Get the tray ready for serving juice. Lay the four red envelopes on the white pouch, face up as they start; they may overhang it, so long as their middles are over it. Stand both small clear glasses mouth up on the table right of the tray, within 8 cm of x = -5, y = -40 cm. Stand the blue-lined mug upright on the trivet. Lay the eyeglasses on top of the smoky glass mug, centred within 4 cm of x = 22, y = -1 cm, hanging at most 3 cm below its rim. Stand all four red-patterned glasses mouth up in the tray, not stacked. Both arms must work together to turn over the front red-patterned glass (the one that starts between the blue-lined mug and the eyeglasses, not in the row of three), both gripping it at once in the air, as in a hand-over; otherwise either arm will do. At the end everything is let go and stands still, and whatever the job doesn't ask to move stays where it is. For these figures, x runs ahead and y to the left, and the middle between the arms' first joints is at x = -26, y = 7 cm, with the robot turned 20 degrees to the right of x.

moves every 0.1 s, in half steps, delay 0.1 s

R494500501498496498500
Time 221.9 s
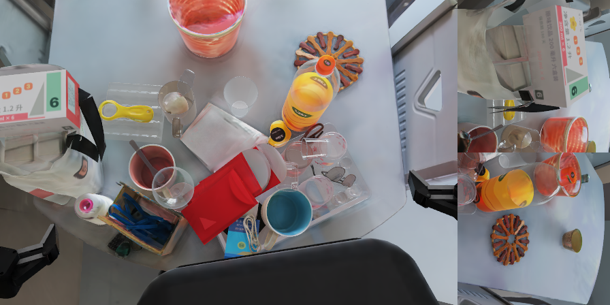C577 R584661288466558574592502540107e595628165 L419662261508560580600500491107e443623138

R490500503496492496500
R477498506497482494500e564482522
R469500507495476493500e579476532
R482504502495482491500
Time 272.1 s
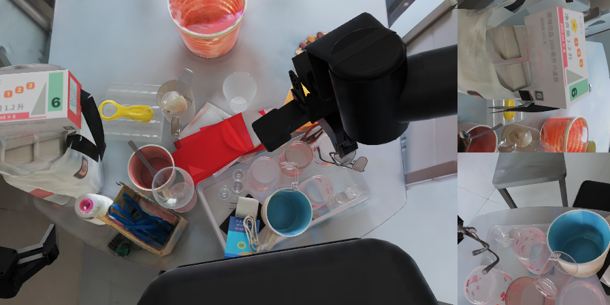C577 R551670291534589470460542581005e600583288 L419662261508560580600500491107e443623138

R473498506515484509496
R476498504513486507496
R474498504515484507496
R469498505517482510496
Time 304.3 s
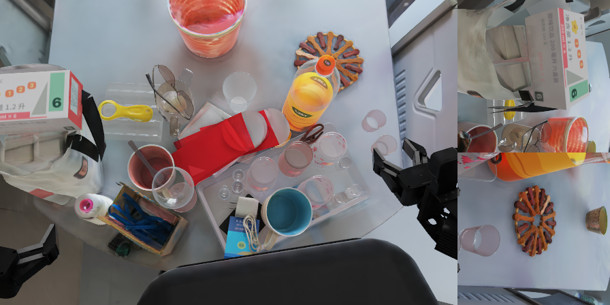C577 R584702301475555580595499531061e639604239 L419662261508560580600500491107e443623138

R488466497490494497500
R490474499492496499500
R488476499496492500500
R485478493496488498500
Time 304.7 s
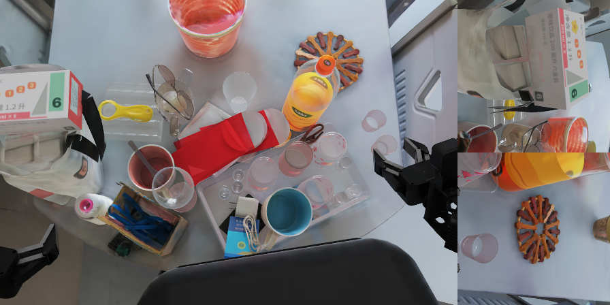C577 R582697300472561574594499535061e641596236 L419662261508560580600500491107e443623138

R483474492494486495500
R482474494494486495500
R480478494500484496491
R477484492502478496491
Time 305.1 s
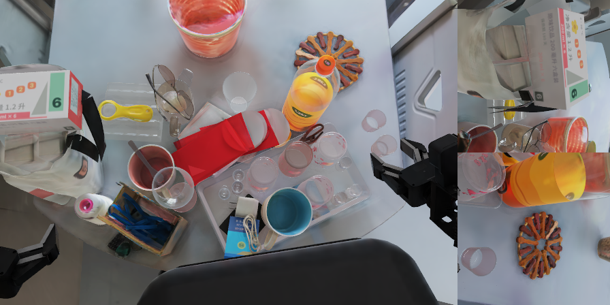C577 R579693298467564569589498545060e643591234 L419662261508560580600500491107e443623138

R475486488500476496493
R484488497502486496500
R482488494502486496493
R477490490502480496493
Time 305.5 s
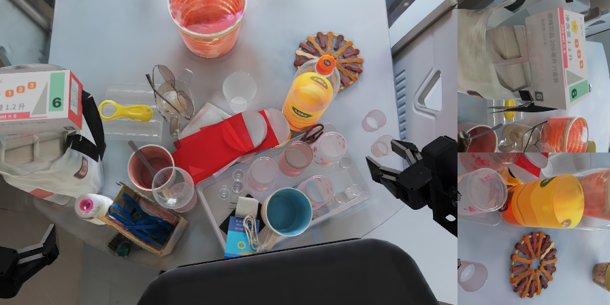C577 R575691295460565564582495557052e643589233 L419662261508560580600500491107e443623138

R475486490502476496495
R484490495502486498500
R484488495502486498493
R477488488502480496493
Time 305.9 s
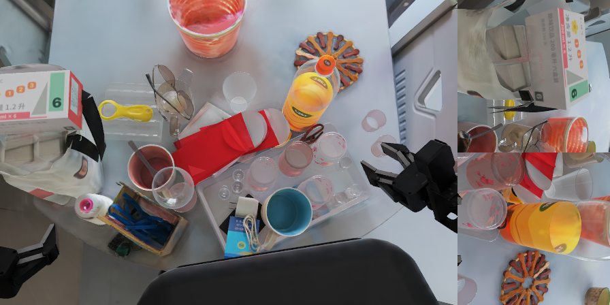C577 R571690293453566559574492567046e643588232 L419662261508560580600500491107e443623138

R475486490503476494500
R484490495502486498500
R484488497502486498494
R479490488502478496494
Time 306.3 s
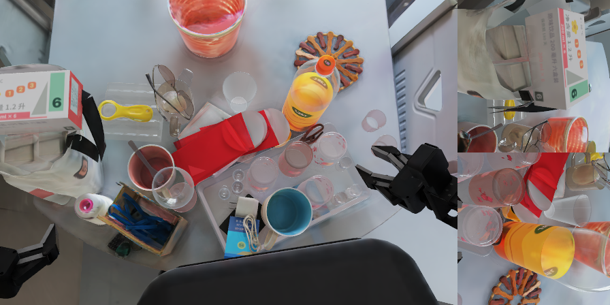C577 R567688291447566553564489576040e643586232 L419662261508560580600500491107e443623138

R475486490502476496495
R484490495502486496500
R482490494502486496494
R477490488502480496494
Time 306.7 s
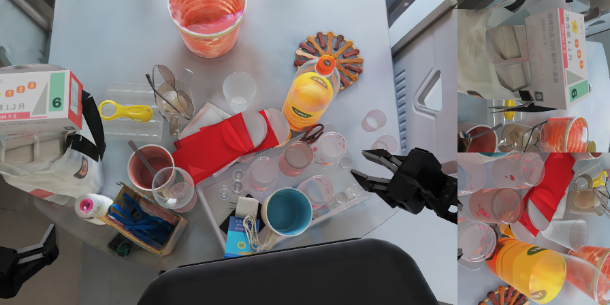C577 R563687288443568546552487584034e644586231 L419662261508560580600500491107e443623138

R473488487502476496500
R485492493502486498500
R487496491502486498500
R482500482502480496500
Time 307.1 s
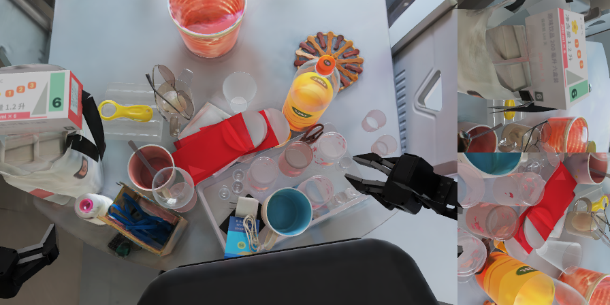C577 R559685286439569539540484590029e643585232 L419662261508560580600500491107e443623138

R478502480502478496500
R481500486500484498500
R485504485500486498500
R484508480502482496500
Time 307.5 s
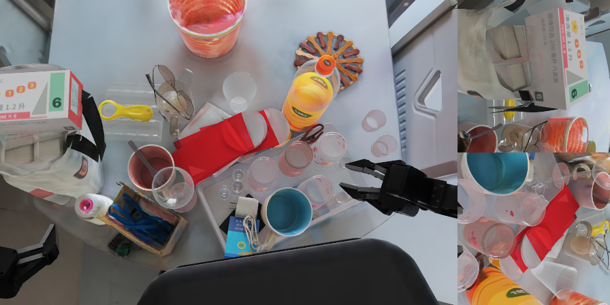C577 R556686282436570531527483595029e643586233 L419662261508560580600500491107e443623138

R482510476500480496500
R482510478500482498500
R484510478502482498500
R484512476500480496500
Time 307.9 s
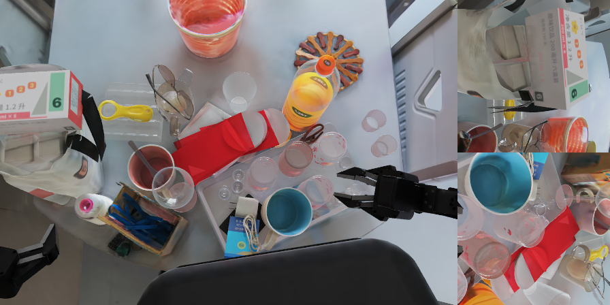C577 R553688278434571524514481597029e643588234 L419662261508560580600500491107e443623138

R484512474500480496500
R484510478502482496500
R486510477500482496500
R484510474500482496500
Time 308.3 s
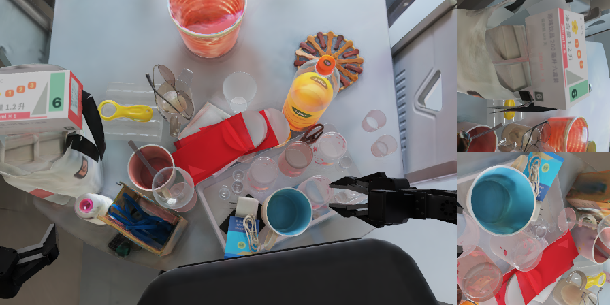C577 R551691273434574515500479598029e642590236 L419662261508560580600500491107e443623138

R482510476500482498500
R482510476500482498500
R486510479500482496500
R488510479500484496500
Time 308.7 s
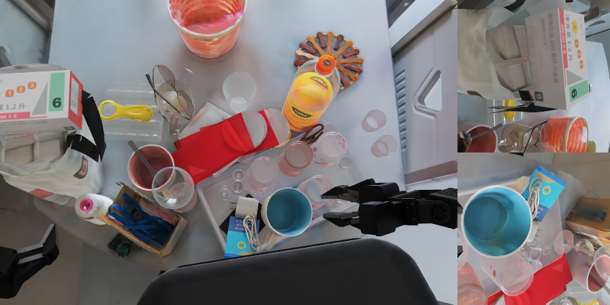C577 R548693269434575507486479597029e642593237 L419662261508560580600500491107e443623138

R486506483500486498500
R486506483500486498500
R488506483500488498500
R489504485500490500500
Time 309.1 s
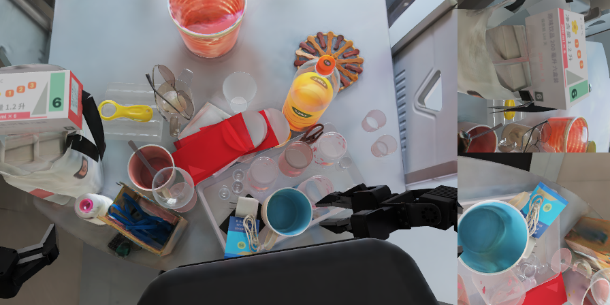C577 R546694266436577501476479595029e641595239 L419662261508560580600500491107e443623138

R491504485500490500500
R493506487500492498500
R493506487500492498500
R491504487500492498500
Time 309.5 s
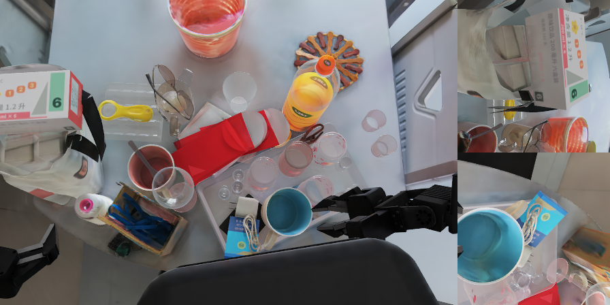C577 R545695264437577498470478593029e640596240 L419662261508560580600500491107e443623138

R491504487500492500500
R493504487498492500500e498514496
R495506489498494498500e499514494
R495506489500496498500
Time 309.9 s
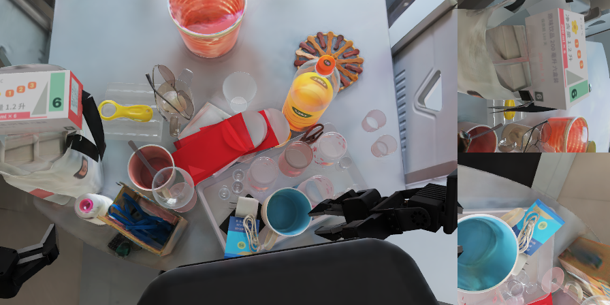C577 R543696262438578495465478591029e640598240 L419662261508560580600500491107e443623138

R493504485500494500500
R493502489
R493502491498494500500
R495504491500492498500
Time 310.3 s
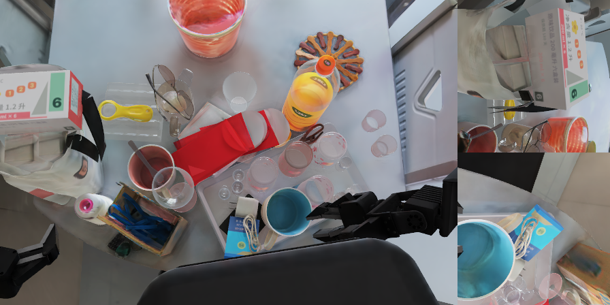C577 R543697260438578493462478590029e640600240 L419662261508560580600500491107e443623138

R495504493500494498500
R495504493500494500500
R495500493
hold
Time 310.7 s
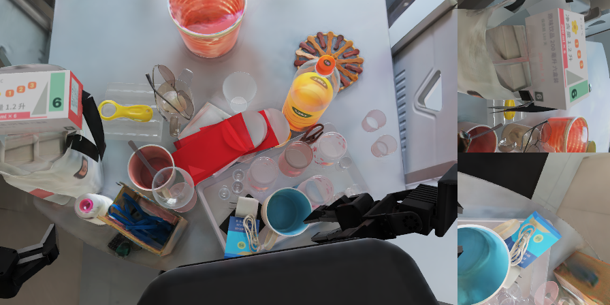C577 R542698259439579490458478588029e639601241 L419662261508560580600500491107e443623138

hold
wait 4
R494508499
R488514499
R484522499500500498495
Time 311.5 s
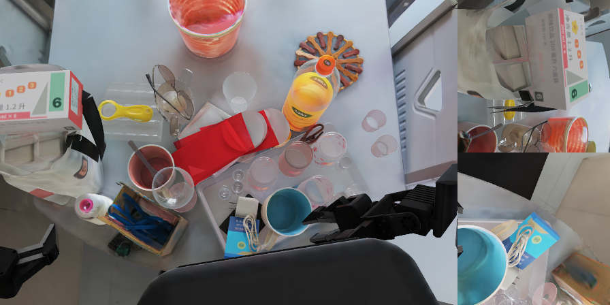C577 R541698258439579490457478588029e639602241 L419662261508560580600500491107e443623138

R484524497500500498495
R482524496
R490518497
R488518497
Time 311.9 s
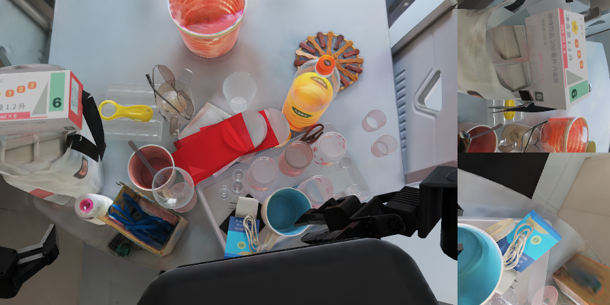C577 R537702258440579490457478587025e637607243 L419662261508560580600500491107e443623138

R486524497
R482526496
R490518497
R490514497
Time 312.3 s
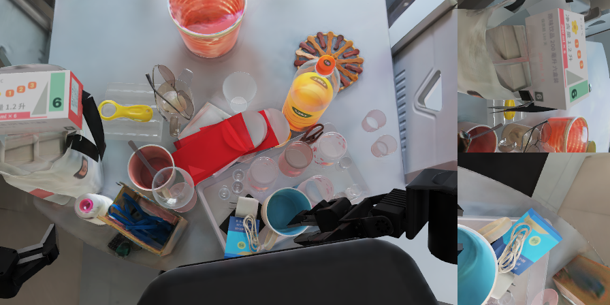C577 R535706257440579490457478587025e635611244 L419662261508560580600500491107e443623138

R490518499
R492514499498500500482
R500506500498500500482
R502502500500500500489
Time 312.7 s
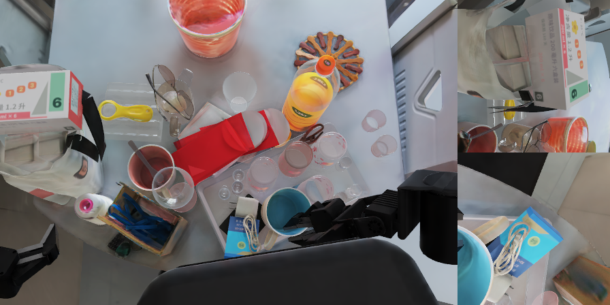C577 R533708257440579489456479587014e633614245 L419662261508560580600500491107e443623138

hold
hold
hold
R500500500500502500492
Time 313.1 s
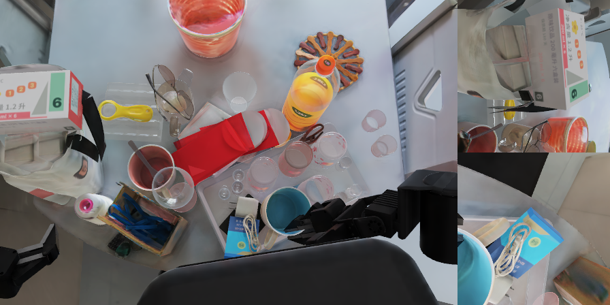C577 R533709257440579489456479587009e633614245 L419662261508560580600500491107e443623138

R500500500500502500492
R500500500500500500492
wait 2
R500496500500498500492
R500490500500494500492
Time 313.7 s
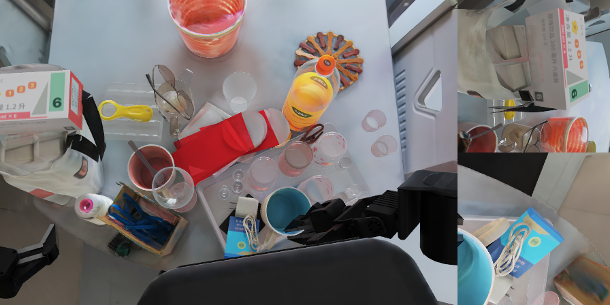C577 R533709257440579489457479588009e633613245 L419662261508560580600500491107e443623138

R500478502502492500492
R500470502502490500492
R497472506502492500492
R495472508
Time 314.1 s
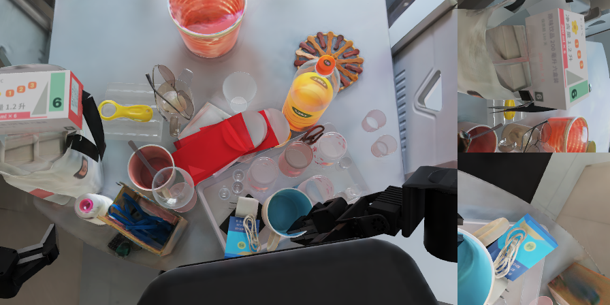C577 R534705256441580486452480585009e634611245 L419662261508560580600500491107e443623138

R495468506502496500492
R496466504
R495466506
R498476504
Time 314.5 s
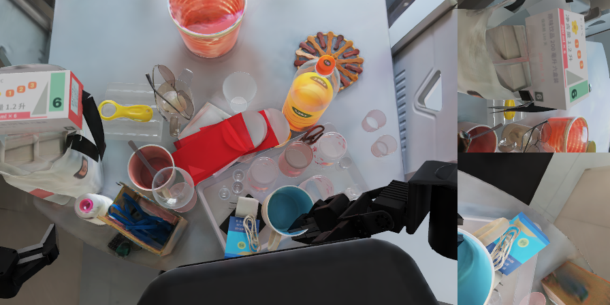C577 R534700257442580485450479584009e635609245 L419662261508560580600500491107e443623138

R497476506
R497470506
R497466508
R497466506
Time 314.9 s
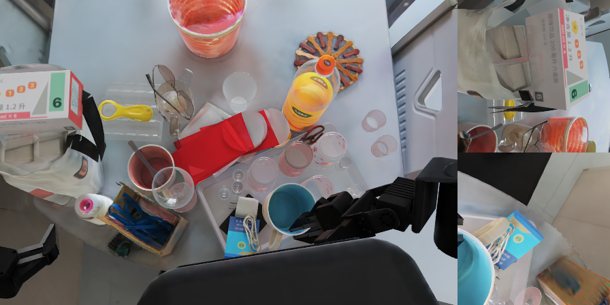C577 R534695257442580485450479584009e636606244 L419662261508560580600500491107e443623138

R497468506
R497466508
R499468508
R499468508
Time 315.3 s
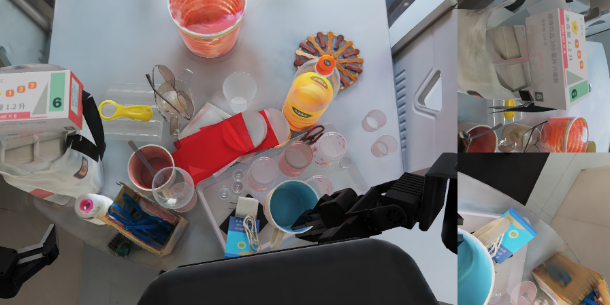C577 R534689258442580485450479584009e638603244 L419662261508560580600500491107e443623138

R499466508
R499474508
R499476508
R499474506
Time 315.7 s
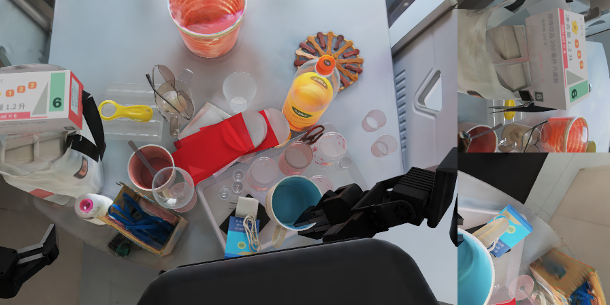C577 R534684259442580485450479584009e639600243 L419662261508560580600500491107e443623138

R497480506
R497492506
R498496502
R498498502
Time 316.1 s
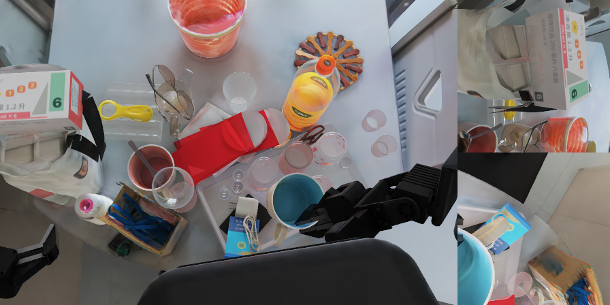C577 R534681260442580485450479584009e639598243 L419662261508560580600500491107e443623138

R498498502
R498498502
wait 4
R507498509
R516498518500504500492
R522502522500508498492
R522502522500508498492
R522500522500506500492
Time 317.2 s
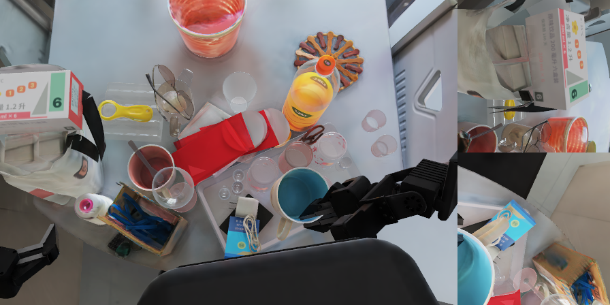C577 R536680262441580486452479585009e640596242 L419662261508560580600500491107e443623138

R526500527500508498492
R526500527498508498492
R524500526500508498492
R526502525500508498492
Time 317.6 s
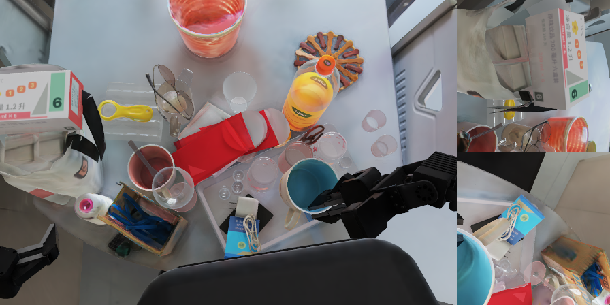C577 R540680266441580488456480587009e641593240 L419662261508560580600500491107e443623138

R524502522500508500492
R524502524500508500492
R524500524498508498492
R524500524498508498492
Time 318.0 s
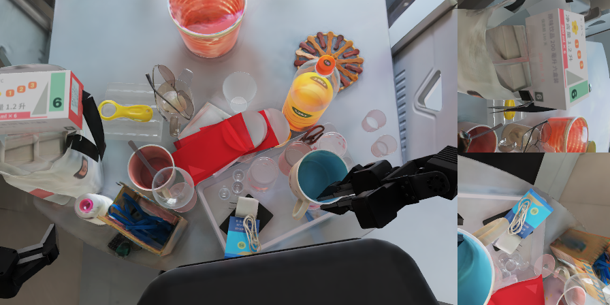C577 R544680270441580491460481590009e641591239 L419662261508560580600500491107e443623138

R526500525500506498492
R526500525500508498492
R526500525500508498492
R526500527500508498492
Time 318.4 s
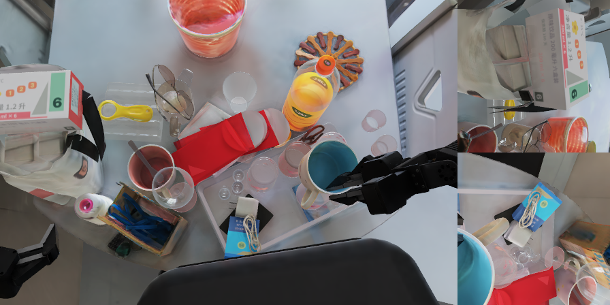C577 R548680275441580493464482592009e642589238 L419662261508560580600500491107e443623138

R524500524500508498492
R522500522500506500492
R524500522498506500492
R528502525498508498492
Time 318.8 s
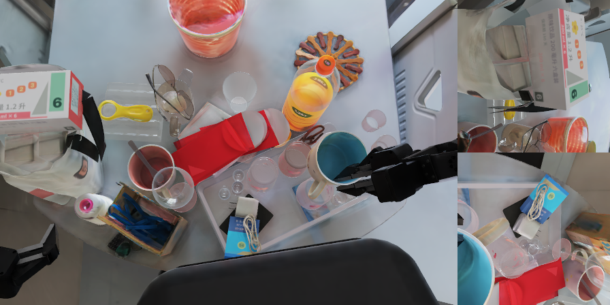C577 R552679279441580495469482593009e642588237 L419662261508560580600500491107e443623138

R526500527500508498492
R524500524500508498492
R526500525500508498492
R526498525498508498492
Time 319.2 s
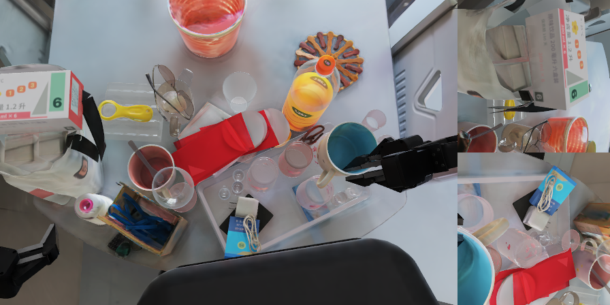C577 R556679283441581498473483595009e642587237 L419662261508560580600500491107e443623138

R524498522498508500492
R522500524500508500492
R524502526500508498492
R523500528500508498492
